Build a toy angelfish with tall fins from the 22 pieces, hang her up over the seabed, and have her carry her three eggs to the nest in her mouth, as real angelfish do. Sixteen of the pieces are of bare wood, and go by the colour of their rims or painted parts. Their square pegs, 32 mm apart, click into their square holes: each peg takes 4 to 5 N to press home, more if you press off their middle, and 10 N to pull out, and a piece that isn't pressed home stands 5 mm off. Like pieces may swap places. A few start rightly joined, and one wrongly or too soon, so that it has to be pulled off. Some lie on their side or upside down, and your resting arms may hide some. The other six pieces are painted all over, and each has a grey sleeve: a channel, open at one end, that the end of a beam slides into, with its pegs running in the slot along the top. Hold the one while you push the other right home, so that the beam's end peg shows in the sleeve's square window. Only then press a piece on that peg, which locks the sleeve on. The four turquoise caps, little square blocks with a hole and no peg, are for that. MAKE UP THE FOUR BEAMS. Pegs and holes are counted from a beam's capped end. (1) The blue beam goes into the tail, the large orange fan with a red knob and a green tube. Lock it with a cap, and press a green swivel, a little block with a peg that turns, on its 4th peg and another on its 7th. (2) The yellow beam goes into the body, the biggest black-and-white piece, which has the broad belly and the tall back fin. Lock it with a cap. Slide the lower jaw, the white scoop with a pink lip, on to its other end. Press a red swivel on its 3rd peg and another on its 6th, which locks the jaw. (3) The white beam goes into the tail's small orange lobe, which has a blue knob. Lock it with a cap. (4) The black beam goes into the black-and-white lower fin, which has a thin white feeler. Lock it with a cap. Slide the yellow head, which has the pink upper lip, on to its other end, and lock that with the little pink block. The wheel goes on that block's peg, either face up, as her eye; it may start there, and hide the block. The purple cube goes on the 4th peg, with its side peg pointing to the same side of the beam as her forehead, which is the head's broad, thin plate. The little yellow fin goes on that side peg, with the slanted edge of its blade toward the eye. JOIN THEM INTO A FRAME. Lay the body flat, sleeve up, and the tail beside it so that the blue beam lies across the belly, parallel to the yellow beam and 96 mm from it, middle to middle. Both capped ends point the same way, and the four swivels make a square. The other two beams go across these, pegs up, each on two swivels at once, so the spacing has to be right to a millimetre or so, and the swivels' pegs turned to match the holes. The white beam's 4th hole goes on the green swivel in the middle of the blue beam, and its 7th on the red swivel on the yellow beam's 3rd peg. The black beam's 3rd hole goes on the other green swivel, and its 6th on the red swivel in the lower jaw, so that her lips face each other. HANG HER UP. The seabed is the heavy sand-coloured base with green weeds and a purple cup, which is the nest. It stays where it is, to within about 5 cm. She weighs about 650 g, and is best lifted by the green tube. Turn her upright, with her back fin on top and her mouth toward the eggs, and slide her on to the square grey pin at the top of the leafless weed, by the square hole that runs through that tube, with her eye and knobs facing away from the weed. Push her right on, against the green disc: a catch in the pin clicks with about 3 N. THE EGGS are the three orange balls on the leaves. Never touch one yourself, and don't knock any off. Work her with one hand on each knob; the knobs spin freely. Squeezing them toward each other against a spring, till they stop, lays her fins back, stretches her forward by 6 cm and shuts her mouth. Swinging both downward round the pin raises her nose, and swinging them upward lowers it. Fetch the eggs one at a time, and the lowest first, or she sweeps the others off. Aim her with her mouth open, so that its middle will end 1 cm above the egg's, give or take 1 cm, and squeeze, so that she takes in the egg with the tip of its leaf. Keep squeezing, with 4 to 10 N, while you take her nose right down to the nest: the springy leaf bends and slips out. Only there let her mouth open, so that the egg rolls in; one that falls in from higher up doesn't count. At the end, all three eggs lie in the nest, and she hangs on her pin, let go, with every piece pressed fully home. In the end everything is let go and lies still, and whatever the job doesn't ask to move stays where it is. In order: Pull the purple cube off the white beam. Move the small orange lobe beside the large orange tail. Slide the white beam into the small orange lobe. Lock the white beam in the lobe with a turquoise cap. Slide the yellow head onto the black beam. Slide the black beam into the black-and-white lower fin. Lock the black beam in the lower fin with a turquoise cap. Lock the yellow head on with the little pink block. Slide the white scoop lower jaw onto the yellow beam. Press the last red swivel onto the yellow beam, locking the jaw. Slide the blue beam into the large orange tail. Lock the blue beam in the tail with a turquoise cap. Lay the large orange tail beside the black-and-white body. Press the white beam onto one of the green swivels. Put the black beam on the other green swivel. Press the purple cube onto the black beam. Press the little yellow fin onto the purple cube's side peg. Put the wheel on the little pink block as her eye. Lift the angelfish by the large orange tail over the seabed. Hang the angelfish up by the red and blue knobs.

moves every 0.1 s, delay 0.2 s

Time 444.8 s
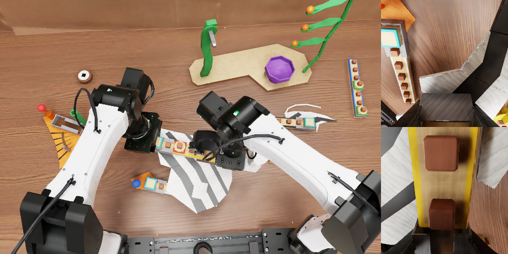C570 R520688297499600493519508598038 L470687309522597494518502598038

R494500501
R492500501501500500490
R490499502
R490499502 L502499499
